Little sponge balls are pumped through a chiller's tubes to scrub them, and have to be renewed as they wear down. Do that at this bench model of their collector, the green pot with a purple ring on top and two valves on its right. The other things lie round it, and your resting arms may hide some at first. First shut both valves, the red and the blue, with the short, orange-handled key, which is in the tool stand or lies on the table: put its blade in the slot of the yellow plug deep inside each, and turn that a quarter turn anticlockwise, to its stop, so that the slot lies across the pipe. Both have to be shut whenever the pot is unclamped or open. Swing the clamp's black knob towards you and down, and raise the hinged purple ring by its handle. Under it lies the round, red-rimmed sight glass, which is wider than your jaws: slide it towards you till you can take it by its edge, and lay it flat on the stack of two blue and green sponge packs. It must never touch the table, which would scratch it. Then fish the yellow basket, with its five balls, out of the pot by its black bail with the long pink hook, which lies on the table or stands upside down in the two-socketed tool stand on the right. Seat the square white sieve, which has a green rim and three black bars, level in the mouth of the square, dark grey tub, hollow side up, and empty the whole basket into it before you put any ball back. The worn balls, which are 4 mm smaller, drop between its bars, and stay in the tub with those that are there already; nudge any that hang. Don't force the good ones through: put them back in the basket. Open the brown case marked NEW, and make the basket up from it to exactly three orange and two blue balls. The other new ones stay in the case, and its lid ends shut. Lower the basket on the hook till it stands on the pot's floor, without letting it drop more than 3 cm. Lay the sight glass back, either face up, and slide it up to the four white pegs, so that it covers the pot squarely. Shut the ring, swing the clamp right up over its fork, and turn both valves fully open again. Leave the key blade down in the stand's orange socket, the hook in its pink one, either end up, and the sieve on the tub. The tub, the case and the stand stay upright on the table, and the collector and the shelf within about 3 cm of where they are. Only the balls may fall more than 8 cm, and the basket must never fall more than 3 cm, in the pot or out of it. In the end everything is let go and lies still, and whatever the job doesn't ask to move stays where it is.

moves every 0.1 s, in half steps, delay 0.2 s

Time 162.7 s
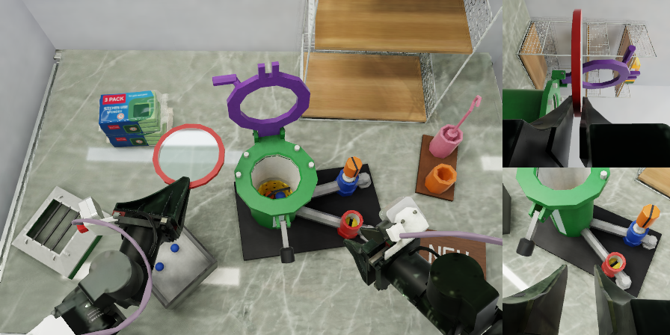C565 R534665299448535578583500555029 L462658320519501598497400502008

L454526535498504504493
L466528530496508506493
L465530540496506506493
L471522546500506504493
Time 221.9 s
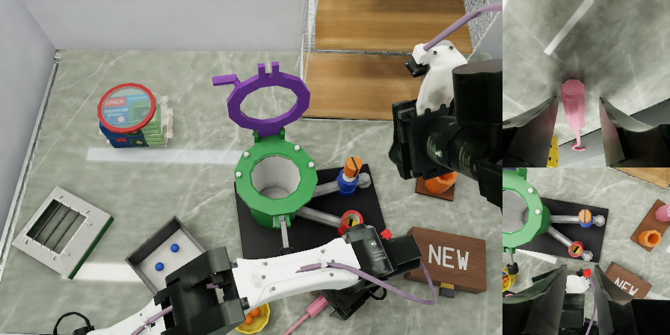C565 R548634322481572566596500528030 L527714277501600498562498422043

L492496499
L488494497500500506500
L484494495498500506500
L484464495498500506500
L486434495498500506500
L483392487500500504500
L485358481500500500500
L453354463500496500518
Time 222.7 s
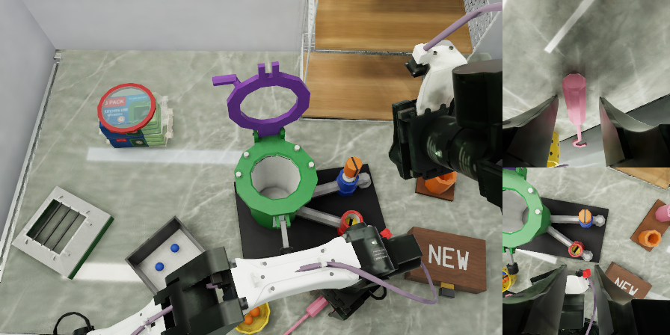C565 R548634322481572566596500528030 L527711277500600498562498422043

L424354447500494502518
L427388451500494502513
L419420463500494504500
L417462481498492506500
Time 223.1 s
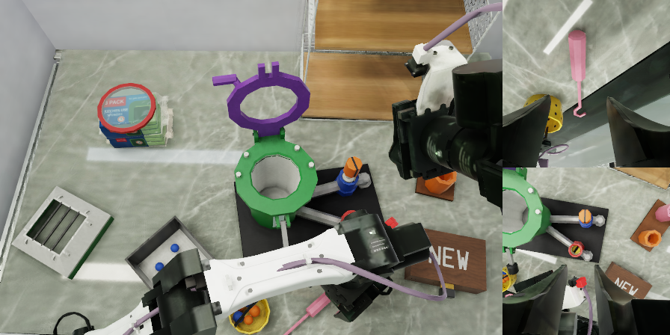C565 R548634322481572566596500528030 L523693275503600499563497422061

L399488493497490512500
L426488501498490506500
L435478514502490498500
L435478520504490494500
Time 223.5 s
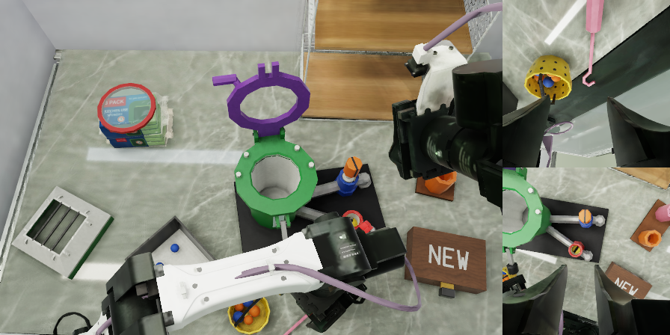C565 R548634322481572566596500528030 L510686272498600497564499423061

L415484520502490498500
L429484515502494498500
L433484516502496498500
L429488517502496498500
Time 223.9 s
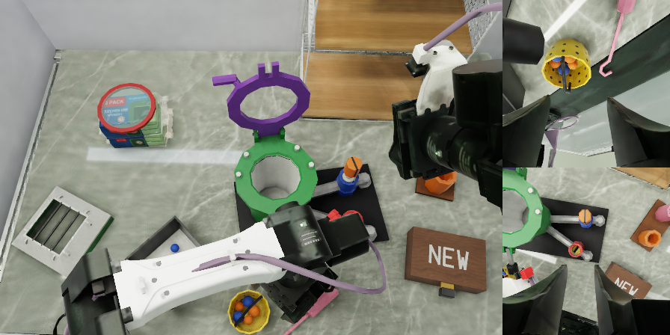C565 R548634322481572566596500528030 L499684275499600497569499428061

L415492520500496502500
L427490517
L429488517502496500500
L425490513502498500500
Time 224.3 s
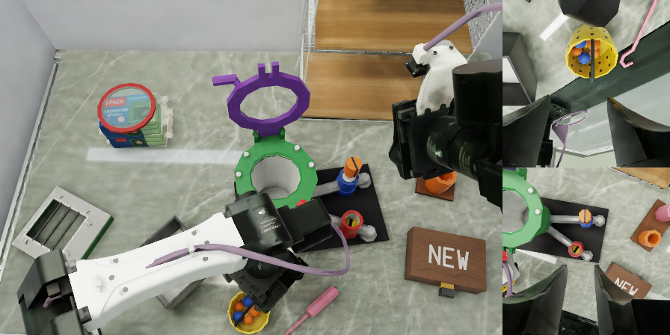C565 R548634322481572566596500528030 L488683278500600497572498430061

L407494516500496504500
L425492515
L427490517500498502500
L421494513500498504500
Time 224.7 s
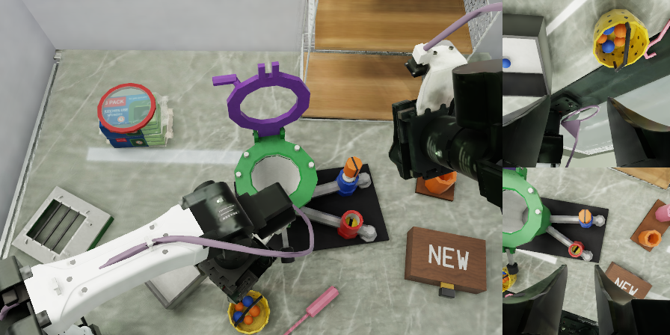C565 R548634322481572566596500528030 L477682282501600498574498433061

L405496512498498506500
L421494511
L420492509498500504500
L416494507496500506500
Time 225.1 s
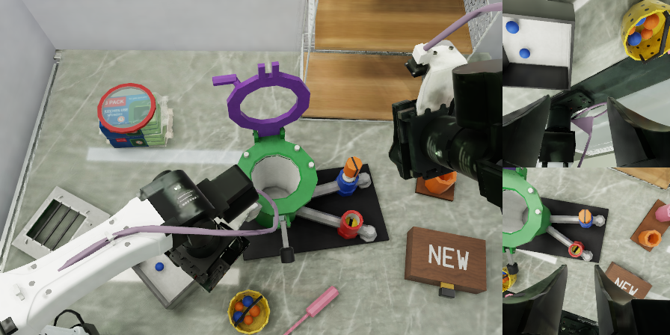C565 R548634322481572566596500528030 L464680287503600500578498437061

L402498508495498508500
L418496503495498508500
L420494501495502508500
L416496501495504508500
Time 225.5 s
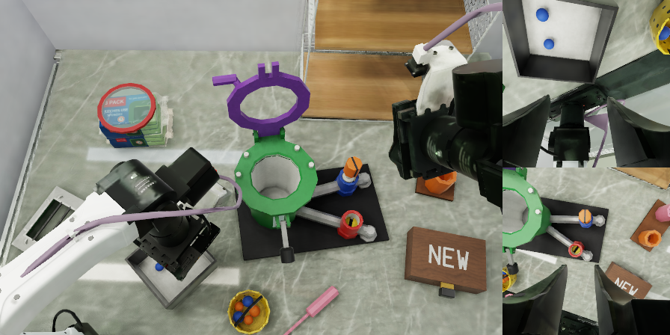C565 R548634322481572566596500528030 L453679291503600501581498441061

L402496504495500508500
L418496501494500506500
L420494499492502507500
L420496499492504507500
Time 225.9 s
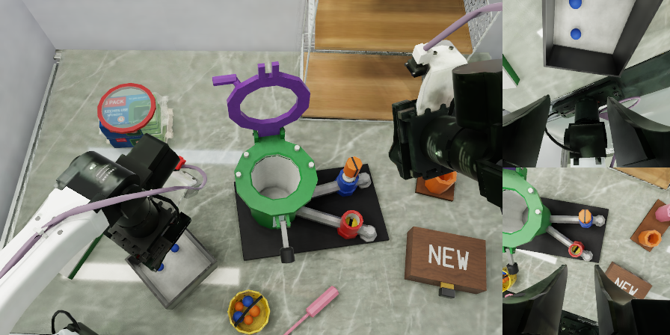C565 R548634322481572566596500528030 L443678294503600502582499443061

L408498502490502507500
L424498499492502505500
L428496497492504505500
L426494499492506505500
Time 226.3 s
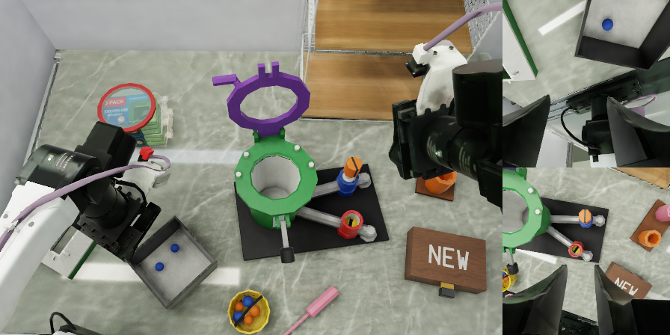C565 R548634322481572566596500528030 L431678297502600502585500447061

L414494504492502505500
L430494503492502503500
L432492508494504502500
L433490516494506502500
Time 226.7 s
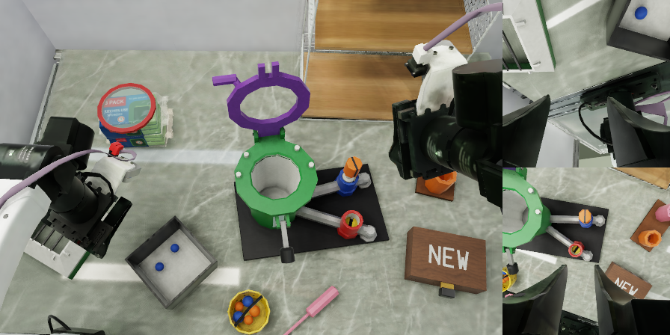C565 R548634322481572566596500528030 L417678299501600502587500451061

L419490525494502502500
L433492520
L440506528494504500500
L444520536496504500500
